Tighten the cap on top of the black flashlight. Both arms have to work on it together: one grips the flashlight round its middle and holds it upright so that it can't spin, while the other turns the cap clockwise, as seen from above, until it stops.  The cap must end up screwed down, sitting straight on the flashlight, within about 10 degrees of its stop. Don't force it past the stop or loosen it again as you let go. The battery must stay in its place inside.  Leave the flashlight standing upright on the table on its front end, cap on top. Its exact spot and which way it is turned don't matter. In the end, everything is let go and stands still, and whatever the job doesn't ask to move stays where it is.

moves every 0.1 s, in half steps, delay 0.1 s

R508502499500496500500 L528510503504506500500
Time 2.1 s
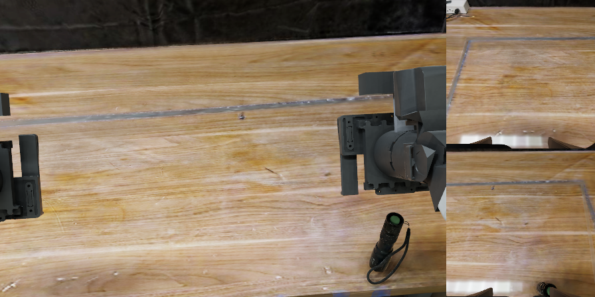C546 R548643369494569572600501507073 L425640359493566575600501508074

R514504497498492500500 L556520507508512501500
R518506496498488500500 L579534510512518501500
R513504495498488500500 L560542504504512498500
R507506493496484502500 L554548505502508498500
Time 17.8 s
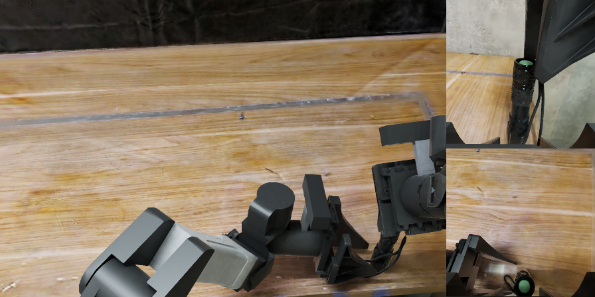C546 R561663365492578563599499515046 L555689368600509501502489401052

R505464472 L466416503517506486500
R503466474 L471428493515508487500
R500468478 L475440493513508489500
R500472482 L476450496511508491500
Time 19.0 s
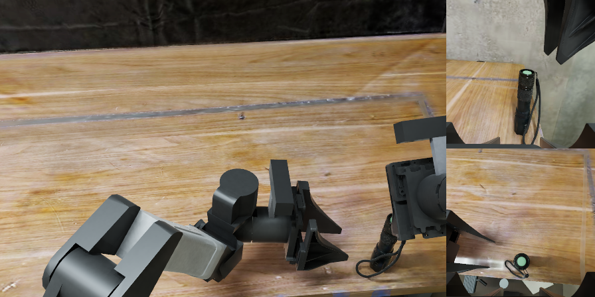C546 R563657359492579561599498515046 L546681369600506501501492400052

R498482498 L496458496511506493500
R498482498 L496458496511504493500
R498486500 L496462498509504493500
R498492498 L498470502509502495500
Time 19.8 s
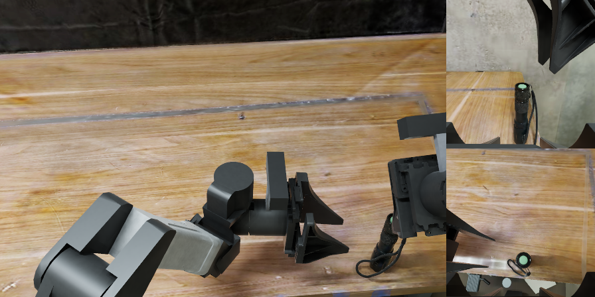C546 R562655358490579561599501515046 L545675368600501498498497400052

L502506500
L502508500
L502506500
L500506500
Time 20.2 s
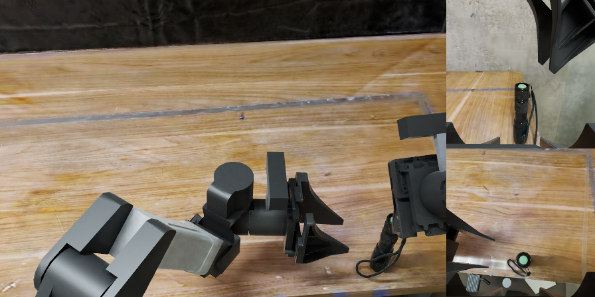C546 R562655358490579561599501515046 L545675368600501498498497400052

L500506500
L502506500
L502506500
L500506500
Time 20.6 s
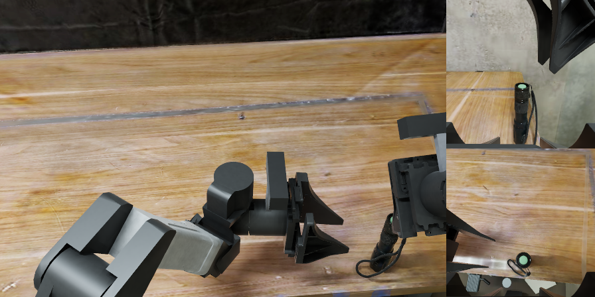C546 R562655358490579561599501515046 L545675368600501498498497400052

L500506500
L502506500
L500506500
L500506500
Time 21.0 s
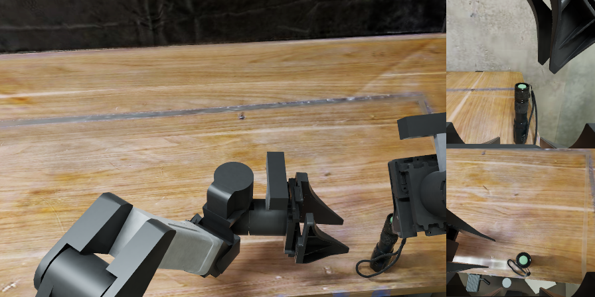C546 R562655358490579561599501515046 L545675368600501498498497400052

L500506500
L500504500
L500506500
L500504500
L500504500
done
